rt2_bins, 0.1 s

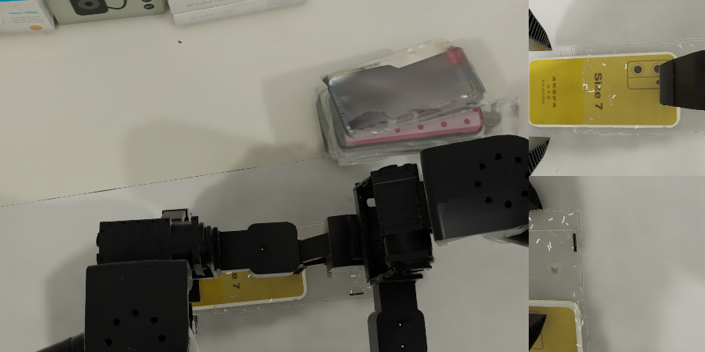R 270 -67 -5, 1 18 -98, 4 98 18, 94. L 274 109 19, 1 0 -100, -100 9 -1, 86. Camera 156 34 889, 25 -4 -97, -15 -99 0

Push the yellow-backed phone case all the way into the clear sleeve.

0 128 128 128 128 128 128 0 127 130 129 122 122 105 41
